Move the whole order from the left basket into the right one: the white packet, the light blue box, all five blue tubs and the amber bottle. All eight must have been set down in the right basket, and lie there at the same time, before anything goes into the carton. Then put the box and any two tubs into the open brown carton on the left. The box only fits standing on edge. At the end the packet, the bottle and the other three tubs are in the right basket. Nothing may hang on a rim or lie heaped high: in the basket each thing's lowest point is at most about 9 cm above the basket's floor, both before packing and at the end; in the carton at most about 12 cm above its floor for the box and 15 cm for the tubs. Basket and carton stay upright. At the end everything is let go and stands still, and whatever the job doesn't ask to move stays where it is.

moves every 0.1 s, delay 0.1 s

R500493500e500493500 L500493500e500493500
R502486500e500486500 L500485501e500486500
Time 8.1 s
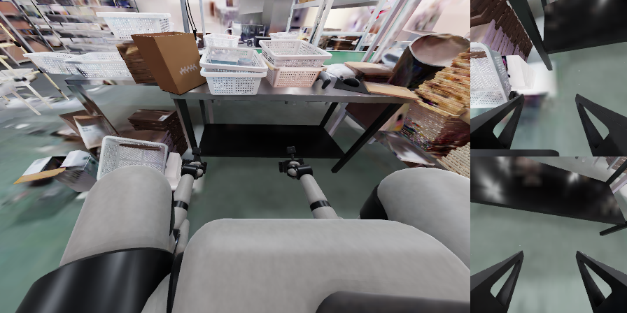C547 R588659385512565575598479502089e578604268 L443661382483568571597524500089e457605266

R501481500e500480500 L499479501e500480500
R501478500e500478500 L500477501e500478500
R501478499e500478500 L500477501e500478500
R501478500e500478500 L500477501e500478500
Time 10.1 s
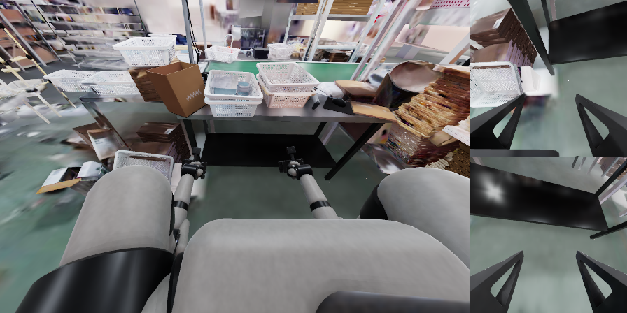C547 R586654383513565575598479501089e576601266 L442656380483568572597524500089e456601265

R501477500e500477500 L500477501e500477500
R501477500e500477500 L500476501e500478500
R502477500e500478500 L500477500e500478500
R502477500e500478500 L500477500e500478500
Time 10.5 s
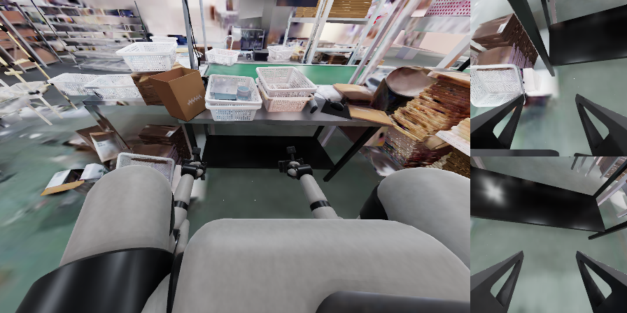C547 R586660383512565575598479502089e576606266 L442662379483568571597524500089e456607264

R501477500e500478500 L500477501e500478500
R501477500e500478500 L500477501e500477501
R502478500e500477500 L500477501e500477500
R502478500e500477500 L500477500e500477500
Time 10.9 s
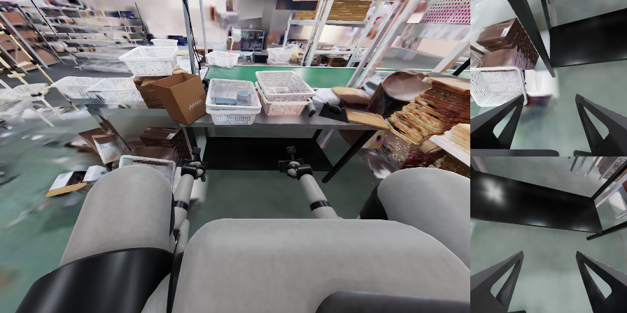C545 R586653389513565574598479501089e575599272 L442655387484568572597524499089e454599272

R501477500e500478500 L500477500e500478500
R501478500e500478500 L500476501e500478500
R501478500e500478500 L500477501e500478501
R501478500e500478500 L500477501e500477500
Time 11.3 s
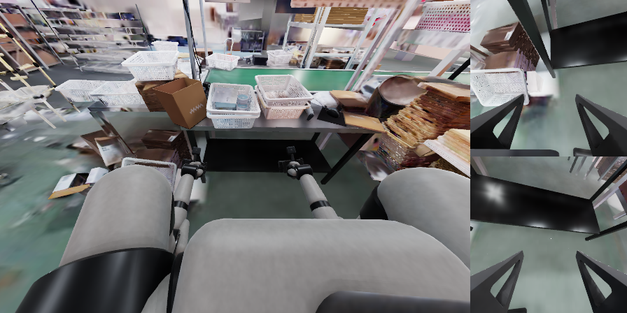C547 R588659385513565574598479501089e577605267 L443660382483568572597524500089e457605266

R501478500e500478500 L500477501e500477500
R501477500e500478500 L500476501e500477500
R501478500e500478500 L500477500e500477500
R501477500e500478500 L500477500e500477500
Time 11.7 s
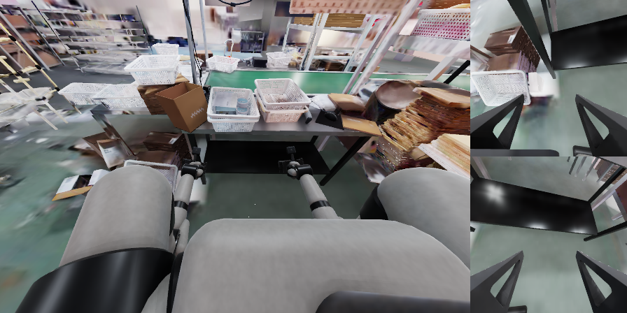C547 R587656383513565574598479500089e576602266 L443658381484568572597524499089e456603265

R502478499e500478500 L500477500e500477500
R502478500e500478500 L499477500e500477500
R501477500e500478500 L499477500e500478500
R501477500e500478500 L500477501e500478500
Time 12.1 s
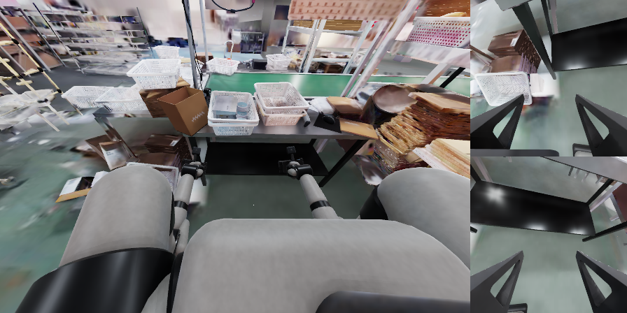C547 R583655383515565574598479498089e569602266 L438657385485568572597524497089e448602269

R501477500e500478500 L500478501e500477501
R501478500e500477500 L500477500e500477500
R502478500e500477500 L500477500e500477500
R501478499e500478500 L500477500e500478500
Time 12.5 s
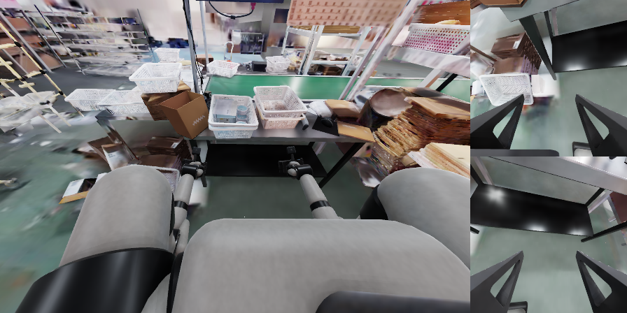C546 R586653384513566574598479500089e574599267 L441654383484568572597524499089e454599267

R501477500e500478500 L500477500e500478500
R501477500e500478500 L500477501e500478500
R501477500e500478500 L500477501e500477501
R501478500e500478500 L500477500e500478500
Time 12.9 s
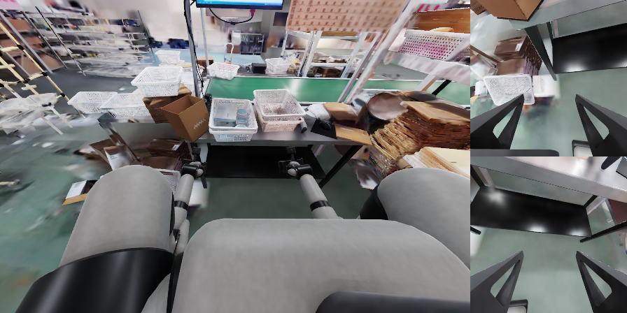C546 R589656380513566574598479501089e578602263 L444658377483568572597524500089e457603262

R502477500e500478500 L500477500e500478500
R501477500e500478500 L500478500e500477500
R501477500e500477500 L500478500e500477501
R501477500e500477500 L500477500e500477500
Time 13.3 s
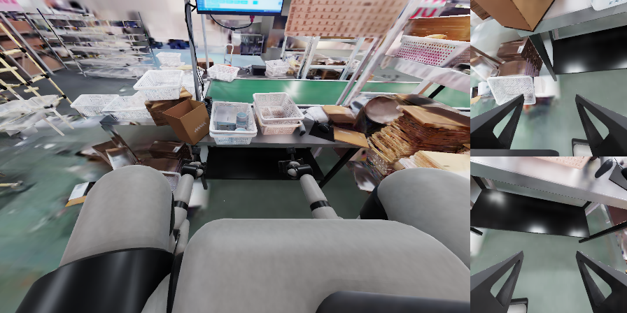C547 R583657382513566574598479501089e572603265 L439658380483568572597524500089e452603264

R501477500e500478500 L500477501e500478500
R501484500e500485500 L500485501e500485500
R501492500e500492500 L500491500e500492500
R501497500e500497500 L500496500e500497500
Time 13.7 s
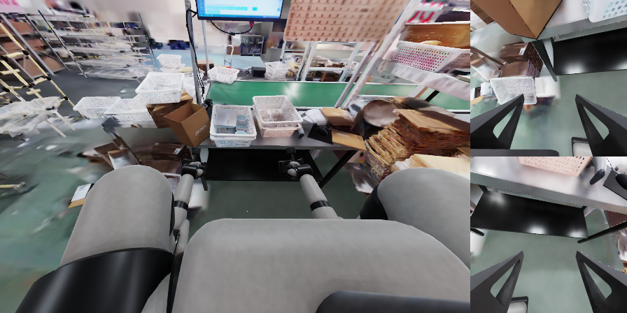C547 R589658382513566574598479501089e578604265 L444660380483568572597524500089e458605264

R501498500e500498500 Le500498500
R501498500e500499500 Le500498500
R501498500
R501498500
R501498500
R501498500
R501498500
hold
R500498501
R500498501
hold
R497491498498496499500 L504491499499504500500
R494484497497493498500 L507483498498508501500
R488468495495485497500 L514467497496515501500
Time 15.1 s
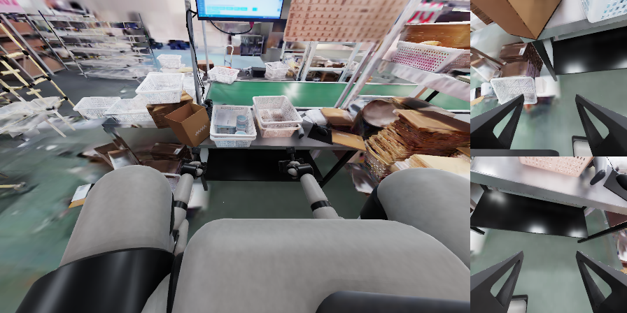C547 R588655382511567574597478505089e582603265 L445657380486568571597525495089e454603263

R482459492492480497500 L519458494493520501500
R483448492491477495500 L519449492493524502500
R484445491490475494500 L517442493493526503500
R485445488490474494500 L515441491493526504500
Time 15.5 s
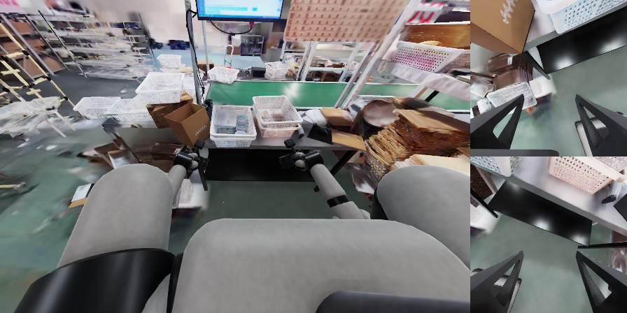C547 R580638378493576564589476539089e596593265 L454640376508576564590523462089e440594263

R488445487490475494500 L514442489492526504500
R490446486490475494500 L511445485492526503500
R491445485490475494500 L508444484492526503500
R495445484490476494500 L504446481492526504500
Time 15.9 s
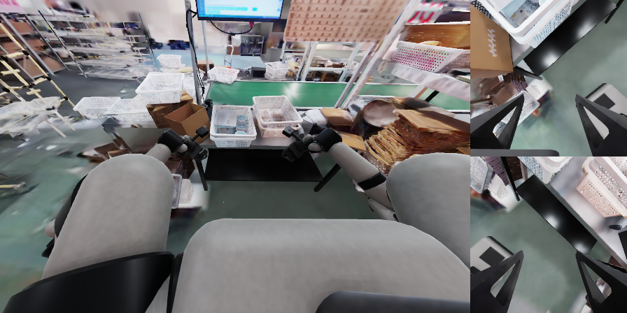C547 R574617371478586546567479571089e612572270 L460618370527584548569518430089e423574265

R496445484490475494500 L503445480493526504500
R498445482490475494500 L499448476493526503500
R500445481491475494500 L496449474492526503500
R505447481492477494500 L491452472492525504500
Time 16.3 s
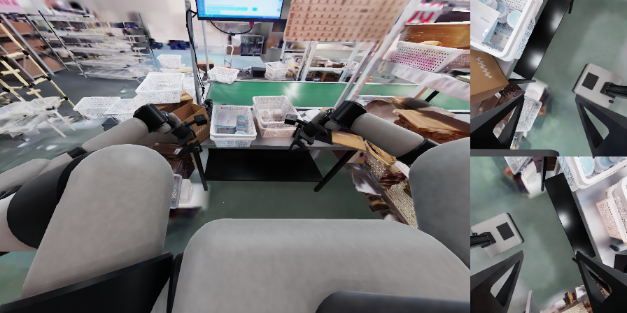C547 R571596363470593523535488593089e619548272 L462598360539589525537510407089e414552265

R507451479491478494500 L489453471493524503500
R510461481492482494500 L486463473494520503500
R509468483493485496500 L486472475494516503500
R507478487495489497500 L488481482495510502500
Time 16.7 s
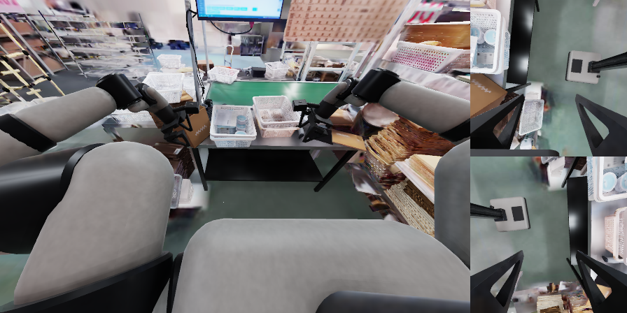C547 R573579356473596505506497600089e620534270 L459582349541591505506503400089e411535261

R506485492497493498500 L490486488497507501500
R504492496498497499500e499486498 L495493493498504500500e501483496
R503495499e498489499 L496497497
R502496501 L499498500
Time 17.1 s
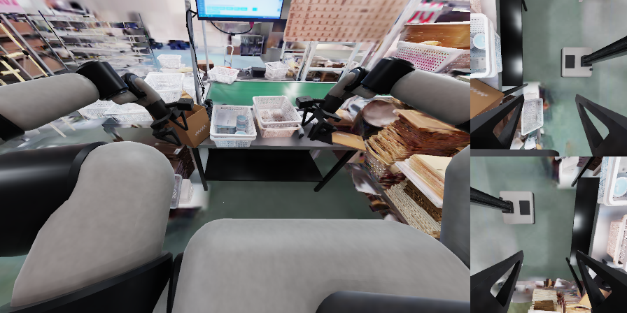C547 R574577353475597499500501600089e620530269 L457581345541591499499499400089e411528258

R500497502 L499495502
R501498501 L499496502
R501498501 L499496501
L499497501
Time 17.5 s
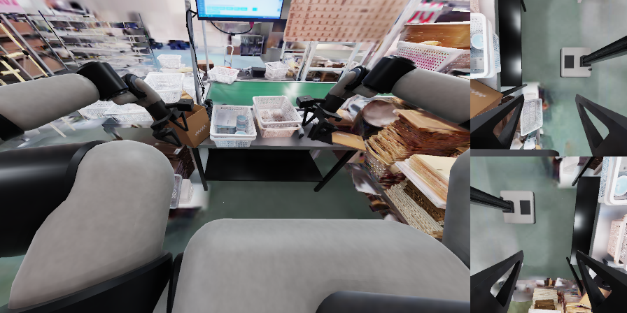C547 R574577353475597499500501600089e620529269 L457580346541591499499499400089e411528258

L499498501
L499498501
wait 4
B505500499
B510499499
B515499500
B518498500
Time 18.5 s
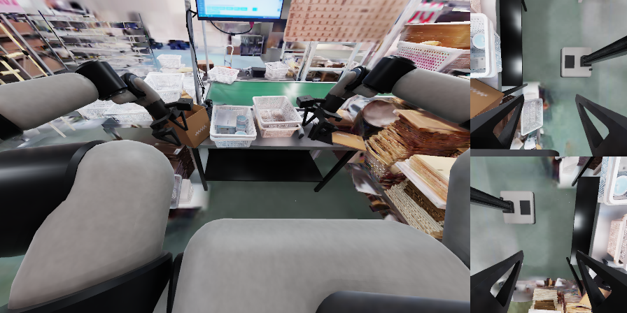C547 R575577354475597499500501600089e620529270 L456580347541591500500500400089e411528260

B519498500
B519497500
B519497500
B519497500
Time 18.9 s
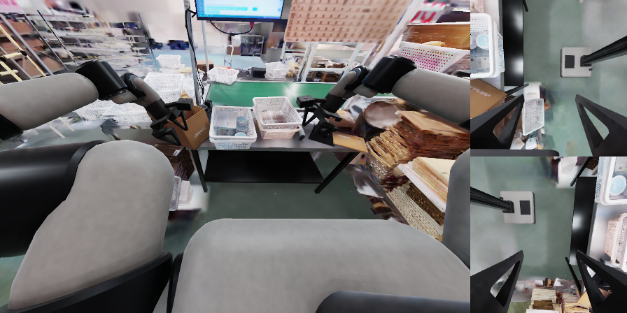C547 R572576356475597499501501600089e617529272 L454579350541591499499500400089e408528262

B519497500
B519497500
B519497500
B519497500
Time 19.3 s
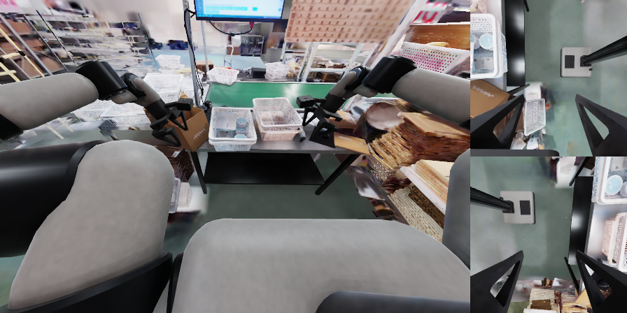C546 R571576356475597499501501600089e616528272 L452579349541591499499500400089e407527262

B519497500
B519497500
B519497500
B518497500
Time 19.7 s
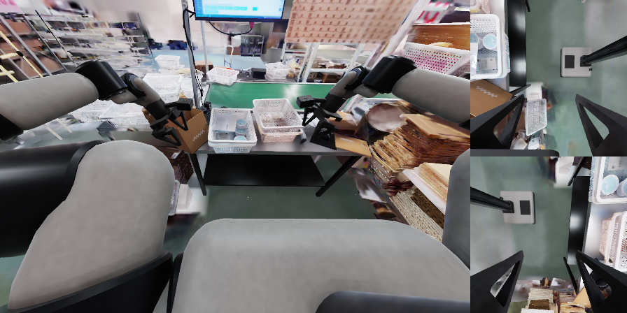C547 R571577357475597499500501600089e617529273 L453579349541591500500500400089e409528261

B518497500
B518497500
B519497500
B519497500
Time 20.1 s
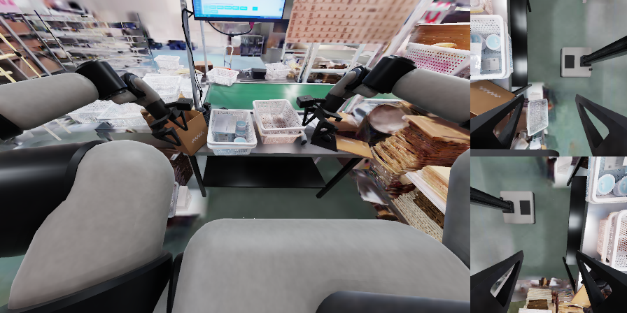C546 R572576357475597499501501600089e618528273 L454579350541591499499500400089e409527263

B519497500
B519497500
B519497500
B519497500
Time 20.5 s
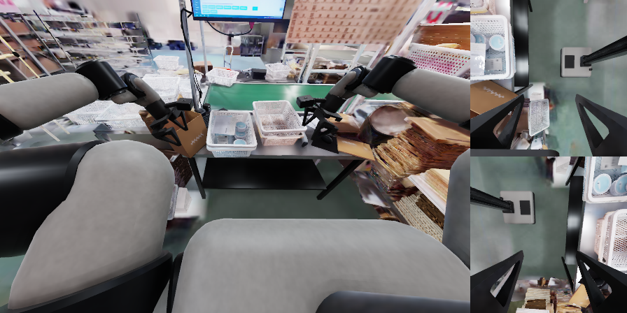C546 R572575356475597499501501600089e617527272 L453578350541591499499500400089e408526262

B519497500
B519497500
B519497500
B519497500
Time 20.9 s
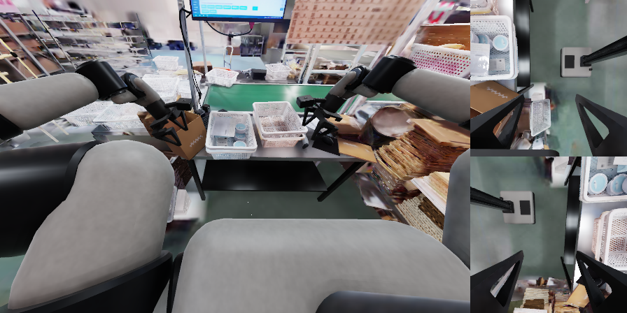C547 R572574356475597499500501600089e618526272 L454577348541591500500500400089e409525261

B519497500
B519497500
B519497500
B519497500
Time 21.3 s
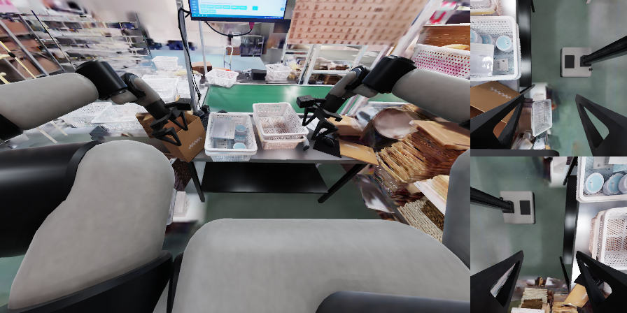C547 R571577356475597499499501600089e618529273 L453580347541591500501500400089e409528259

B519497500
B519497500
B519497500
B519497500
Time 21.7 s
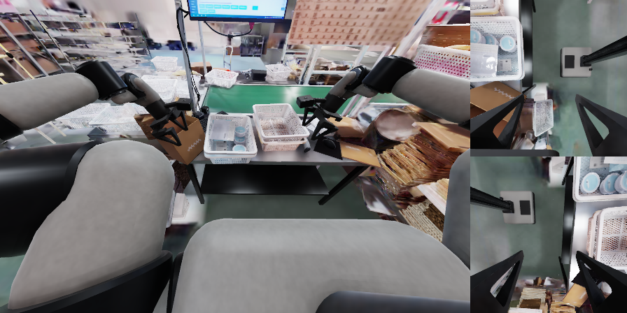C547 R575575356475597499501501600089e620528272 L457578349541591499499500400089e411527262

B519497500
B519497500
B518497500
B518497500
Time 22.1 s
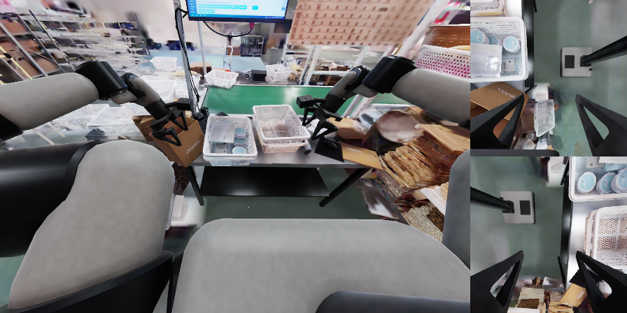C547 R571575357475597499500501600089e616527273 L452577350541591499500500400089e407526262

B518497500
B519497500
B519497500
B519497500
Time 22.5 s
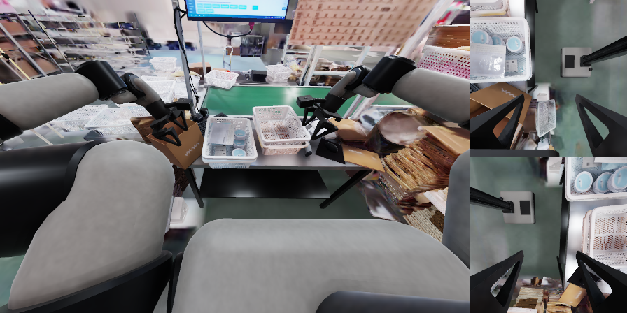C547 R571576357475597499500501600089e617529273 L452579350541591500500500400089e408528262

B519497500
B519497500
B519497500
B519497500
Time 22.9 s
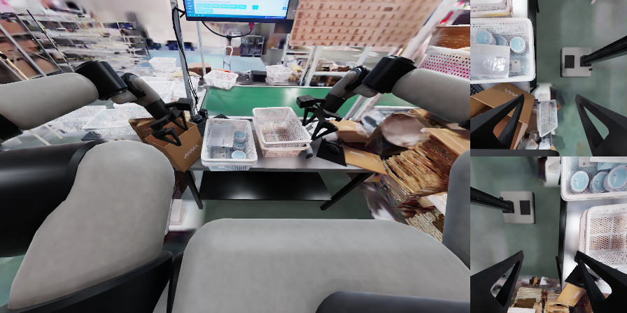C547 R575575352475597499501501600089e620527267 L457577345541591499499500400089e411526258

B519497500
B519497500
B519497500
B519497500
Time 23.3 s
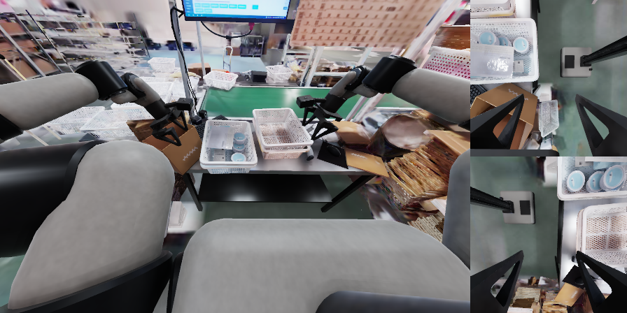C546 R573575355475597499500501600089e619527271 L455578347541591500500500400089e410526260

B519497500
B519497500
B519497500
B519497500
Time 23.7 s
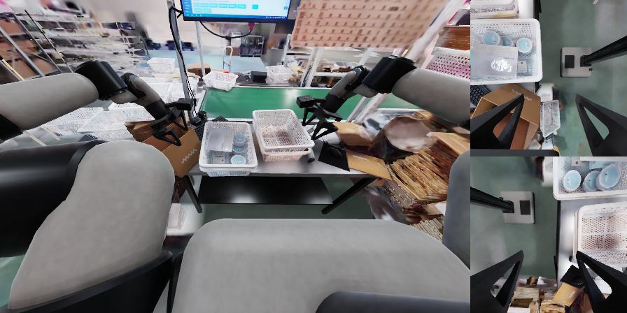C547 R574578352475597499501501600089e620530268 L456580345541591499499500400089e411529258

B519497500
B519497500
B519497500
B519497500
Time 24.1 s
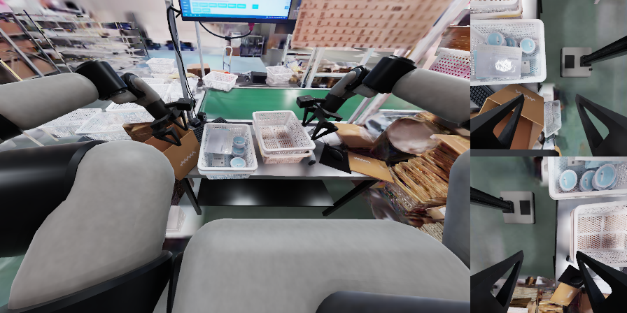C546 R572576356475597499500501600089e619528272 L454578348541591500500500400089e410527260

B519497500
B518497500
B518497500
B518497500
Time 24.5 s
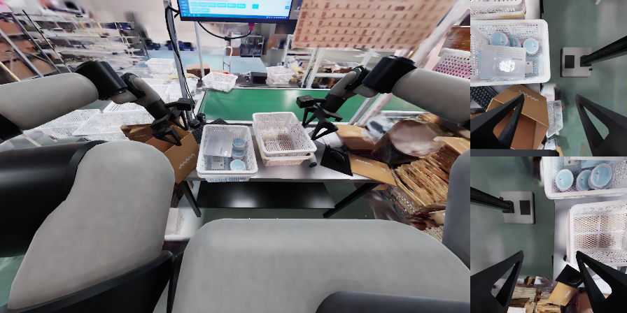C547 R573576357475597499500501600089e619528273 L455579349541591500500500400089e410527262

B519497500
B519497500
B519497500
B519497500
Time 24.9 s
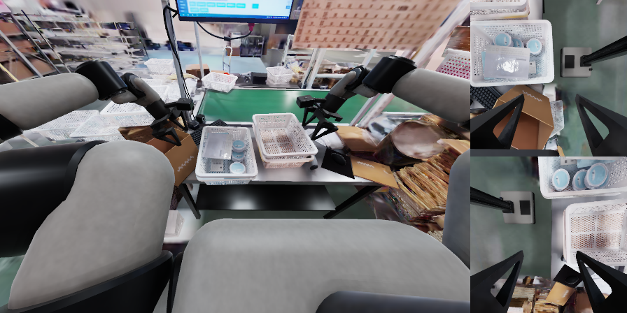C547 R574580354475597499500501600089e620532270 L456583347541591500500500400089e411531259

B519497500
B519497500
B519497500
B519497500
